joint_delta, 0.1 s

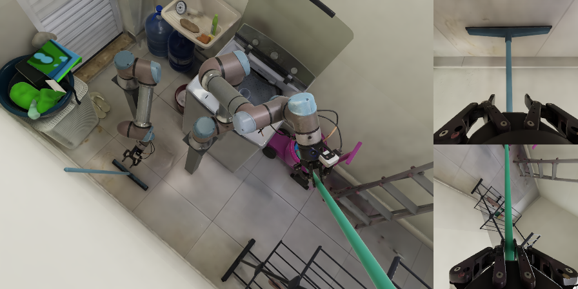R joints -27 -105 70 -109 -83 30, -75 -808 1603, -26 -76 -59, 67 -58 45, 23. L joints 298 49 56 -257 -115 13, -377 72 332, -91 -1 -41, 0 -100 1, 74. Camera -504 -521 2448, 33 7 -94, 63 -76 16

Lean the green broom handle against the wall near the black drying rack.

R484515628345424528478 L500500500500500500501
